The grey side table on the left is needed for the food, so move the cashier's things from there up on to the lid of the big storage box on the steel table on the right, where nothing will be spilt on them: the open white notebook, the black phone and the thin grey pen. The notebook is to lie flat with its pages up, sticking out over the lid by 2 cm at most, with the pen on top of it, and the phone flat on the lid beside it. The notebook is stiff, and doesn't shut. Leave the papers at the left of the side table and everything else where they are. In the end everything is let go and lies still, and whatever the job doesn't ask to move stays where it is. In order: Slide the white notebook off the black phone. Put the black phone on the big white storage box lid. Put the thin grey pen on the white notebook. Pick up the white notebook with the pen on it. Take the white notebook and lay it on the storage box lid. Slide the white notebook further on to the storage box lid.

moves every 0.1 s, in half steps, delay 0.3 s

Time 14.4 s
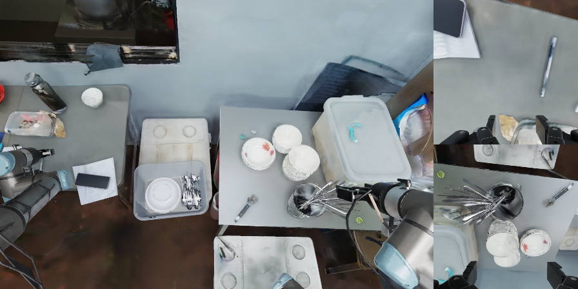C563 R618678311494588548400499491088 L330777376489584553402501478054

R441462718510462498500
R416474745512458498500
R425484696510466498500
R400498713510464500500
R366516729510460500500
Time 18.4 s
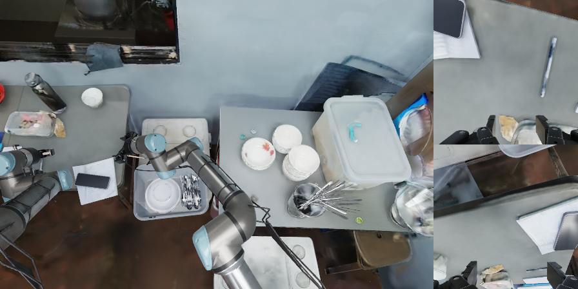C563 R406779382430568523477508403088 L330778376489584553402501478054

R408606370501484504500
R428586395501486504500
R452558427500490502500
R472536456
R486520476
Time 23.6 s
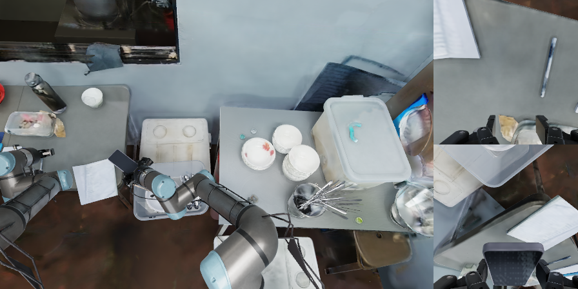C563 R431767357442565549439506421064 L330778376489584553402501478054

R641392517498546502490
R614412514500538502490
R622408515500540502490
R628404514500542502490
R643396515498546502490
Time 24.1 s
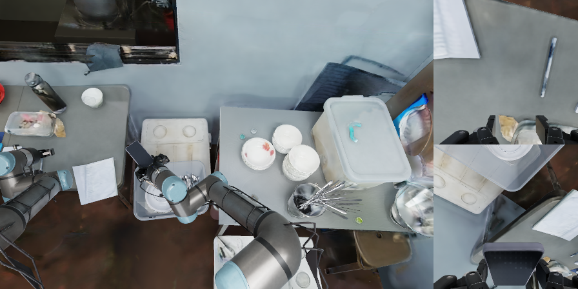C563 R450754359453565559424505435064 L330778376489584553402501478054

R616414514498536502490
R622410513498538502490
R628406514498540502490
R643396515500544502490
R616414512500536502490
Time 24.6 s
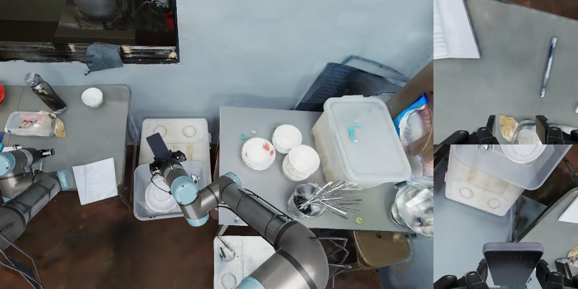C563 R469741361466566567412504453064 L330778376489584553402501478054

R624410512500538502490
R630406513500542502490
R645396513499546504490
R616414512500538502490
R624410510498540502490
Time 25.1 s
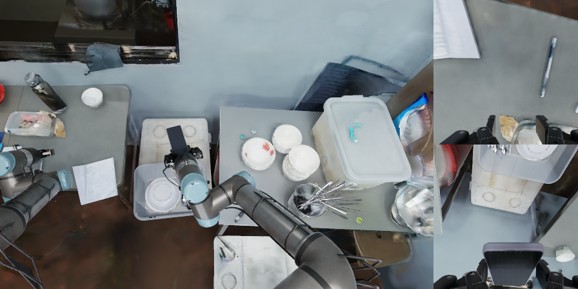C563 R487729362480566572404503471064 L330778376489584553402501478054

R630406511498540502490
R645396513498546502490
R616414510500536502490
R624408510500538502490
R618410509500536502490
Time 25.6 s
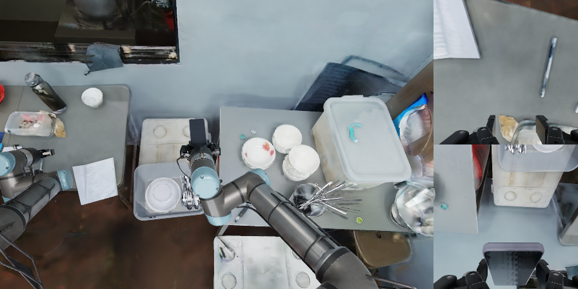C563 R506716364495567574400501492064 L330778376489584553402501478054

R620408511500538502490
R603420510500534502490
R587432507500528502490
R558450506500518502490
R537466504502512502490
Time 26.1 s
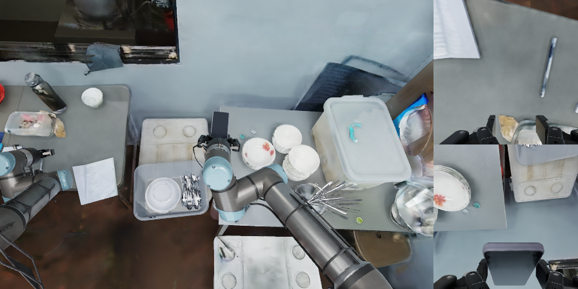C563 R524704365509567573401501511064 L330778376489584553402501478054

R521476502502506502490
R513482502
R509486503
R506488501
R504490501
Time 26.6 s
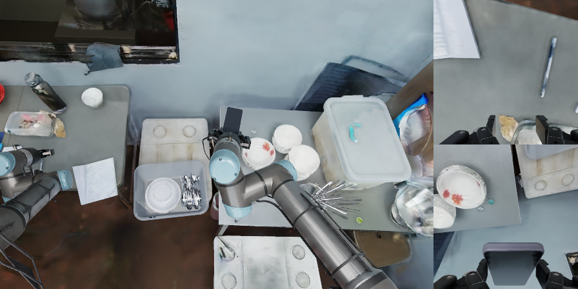C563 R532698366516567572402500521064 L330778376489584553402501478054

R502492502
R500496502
hold
hold
hold
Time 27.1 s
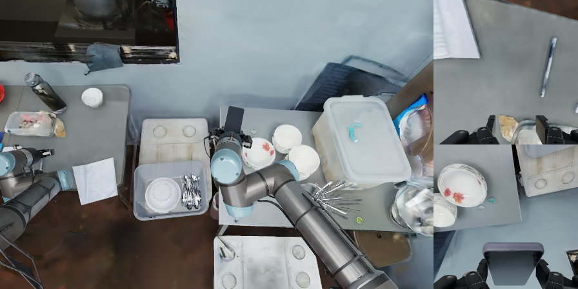C563 R533697366516567573402500521064 L330778376489584553402501478054

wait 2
R517504515498506500490
R567510559496522501490
R649518620494548501490
R749530679494576503490
R725526657494568503490
R675522617496552503490
R743530631496566503490
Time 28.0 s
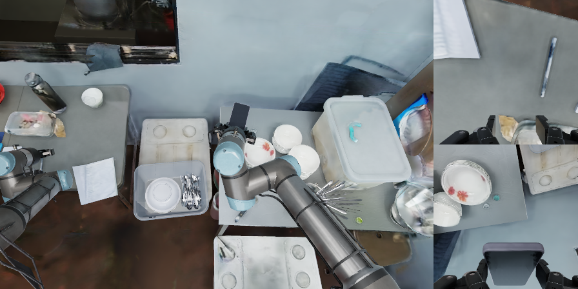C563 R540697373521568570404500530064 L330778376489584553402501478054

R690524596498550500490
R803538627498578500490
R747532596498562500490
R693526569498548500490
R777538574500566500490
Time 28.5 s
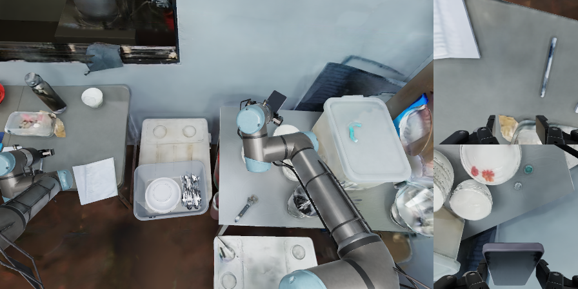C563 R573701394542569558420499559064 L330778376489584553402501478054

R721530552500552500490
R831546555500576498490
R767538538500560498490
R704530525500546498490
R762540510499558496490
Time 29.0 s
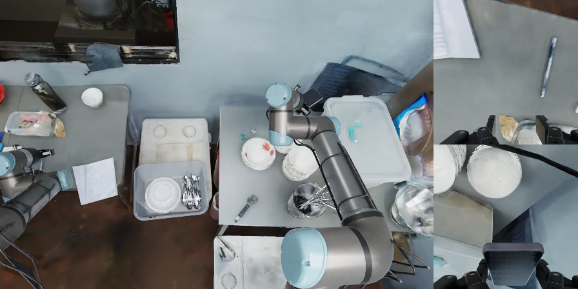C563 R610705407558570542442499582064 L330778376489584553402501478054

R702532503499544496490
R769542491499558496490
R709532487499546496490
R728536478501550496490
R692532474501542496490
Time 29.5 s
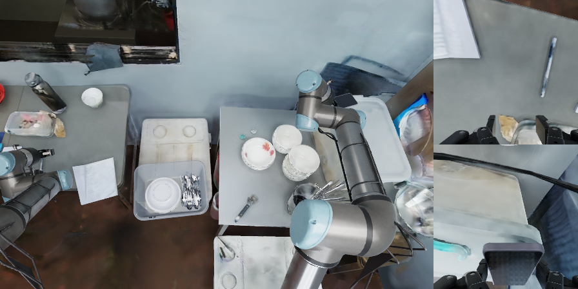C563 R644710411568569525466500594064 L330778376489584553402501478054

R642524479500530498490
R593518483500520498490
R549510491500510498490
R524506496
R512504498
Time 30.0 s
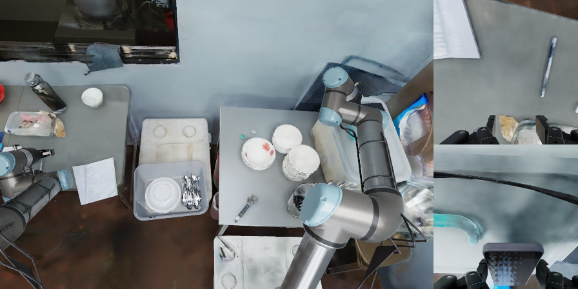C563 R678715408574567507491500600064 L330778376489584553402501478055

R506504499
R504502499
hold
hold
hold
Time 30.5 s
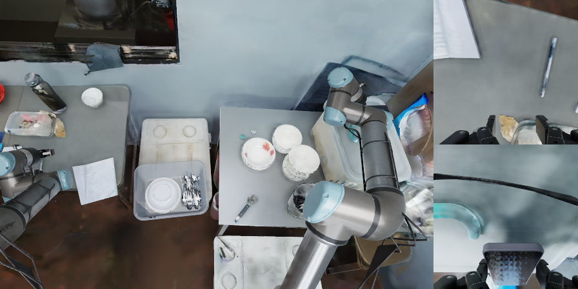C563 R682716407574567505494500600064 L330778376489584553402501478055

hold
R496514501
R496526503
R494538503
R495538505500498502490
R494530503500498502517
R494520503500498502517
R496512501498498500517
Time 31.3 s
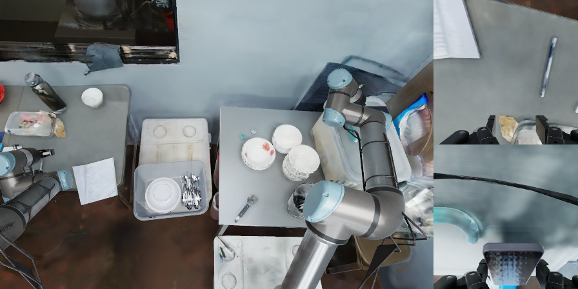C563 R683718408574567505494500600064 L330778376489584553402501478055

R498506500498500500517
R498504500498500500516
hold
hold
hold
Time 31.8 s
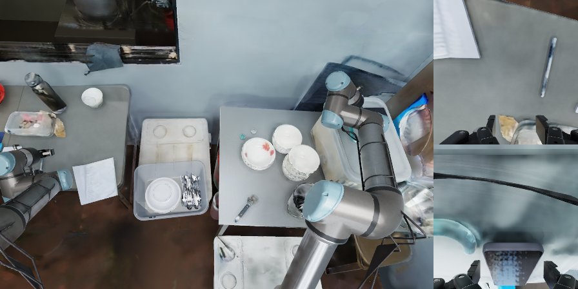C563 R682721408574567505493500600081 L330778376489584553402501478055

hold
hold
hold
hold
R500486500
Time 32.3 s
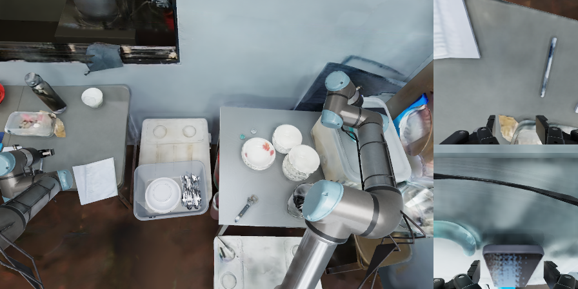C563 R682721408574567504493501600081 L330778376489584553402501478055

R500474500
R489442496502496500487
R478414490502490500487
R450392481502480500475
R426380471502472500475
R402382461500464500472
R386382453500458500476
R379388450500456500480
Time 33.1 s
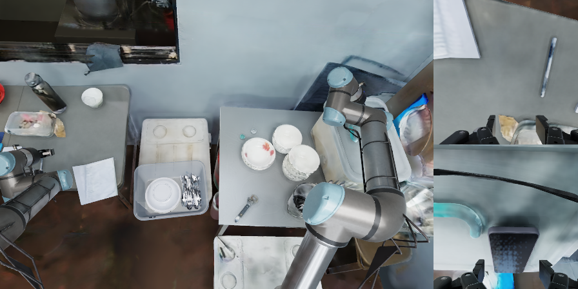C563 R679712407574567507490500599069 L330778376489584553402501478055

R379392450500456500484
R399412457500462500492
R419430466502470500500
R447452475502480500500
R467470486502488500500
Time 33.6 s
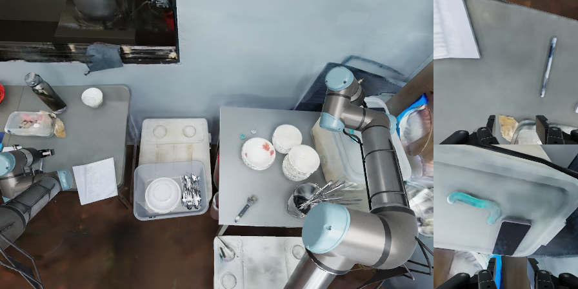C563 R663696401571567522470500595042 L330778376489584553402501478055

R482482491500494500500
R491490496
R495494497
R497496496
R500496498
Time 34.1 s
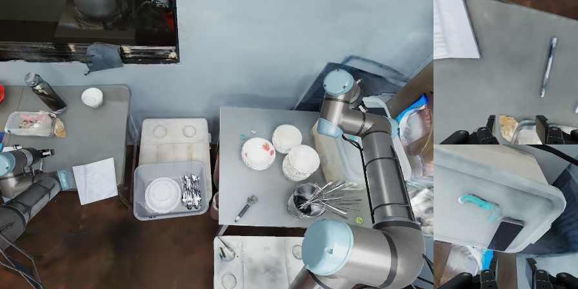C563 R655689398568567530460500592039 L330778376489584553402501478055

hold
hold
hold
hold
hold
